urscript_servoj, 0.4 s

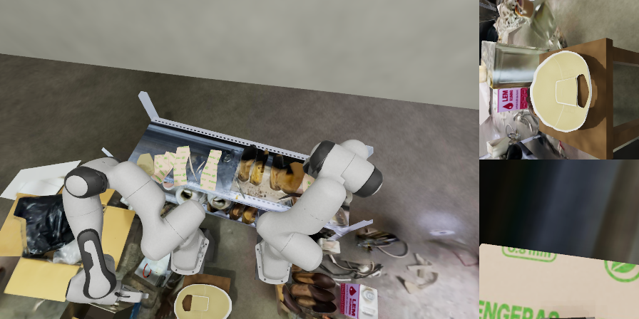R joints -33 31 -1 -136 0 169 94, 408 -489 354, 2 -3 -100, -99 -12 -1, 0. L joints 50 59 60 -148 -32 126 17, -245 371 386, -5 -77 -64, 3 64 -77, 59. Camera -127 -27 1527, 46 3 -89, 9 -100 2
servoj([-0.5716, 0.5365, -0.0214, -2.3737, 0.0016, 2.9410, 1.6447]) # right
rq_move(255) # right
servoj([0.8791, 1.0309, 1.0481, -2.5845, -0.5555, 2.1909, 0.2978]) # left
rq_move(62) # left

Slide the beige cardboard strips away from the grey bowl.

servoj([-0.5974, 0.5327, -0.0052, -2.3663, 0.0182, 2.8964, 1.6168]) # right
rq_move(58) # left
